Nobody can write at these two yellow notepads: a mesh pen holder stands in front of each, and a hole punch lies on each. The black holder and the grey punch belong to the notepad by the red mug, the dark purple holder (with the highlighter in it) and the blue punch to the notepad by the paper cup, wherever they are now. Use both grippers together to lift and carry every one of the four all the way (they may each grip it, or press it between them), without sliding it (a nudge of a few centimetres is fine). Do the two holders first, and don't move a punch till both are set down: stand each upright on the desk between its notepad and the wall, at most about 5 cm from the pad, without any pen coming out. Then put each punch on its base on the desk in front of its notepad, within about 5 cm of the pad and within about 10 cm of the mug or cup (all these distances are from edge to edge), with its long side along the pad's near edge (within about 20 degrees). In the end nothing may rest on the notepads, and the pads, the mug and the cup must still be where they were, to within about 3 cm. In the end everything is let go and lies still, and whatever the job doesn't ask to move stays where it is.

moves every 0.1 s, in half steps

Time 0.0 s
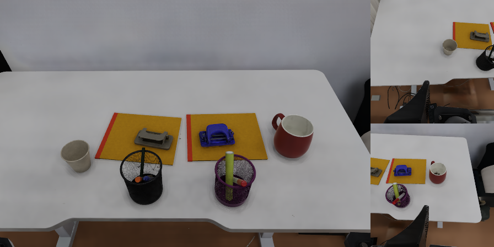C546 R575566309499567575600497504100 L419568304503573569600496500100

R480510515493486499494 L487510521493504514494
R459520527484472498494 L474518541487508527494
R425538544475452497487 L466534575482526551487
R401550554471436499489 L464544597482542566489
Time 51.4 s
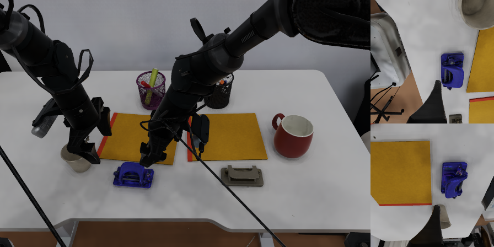C546 R479621347456590505487500401073 L452622350518598498512500599073

hold
hold
hold
hold
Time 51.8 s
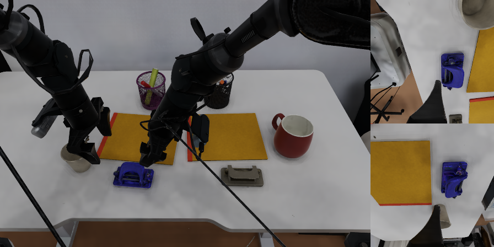C546 R478621347456590505487500401073 L452621350518598498512500599073

hold
hold
hold
hold
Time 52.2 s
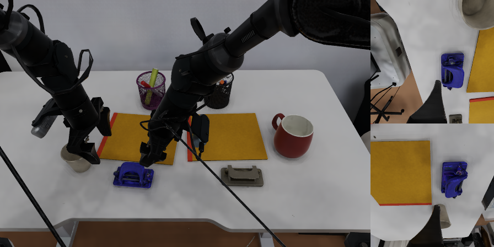C546 R478621347456590505487500401073 L451621350518598498512500599073

hold
hold
hold
hold
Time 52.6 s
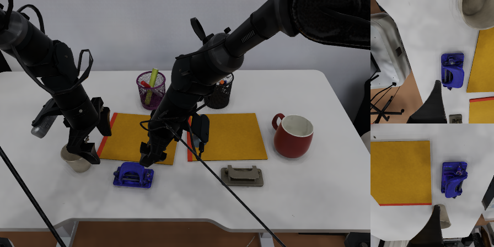C546 R478621347456590505487500401073 L451621350518598498511500599073

done
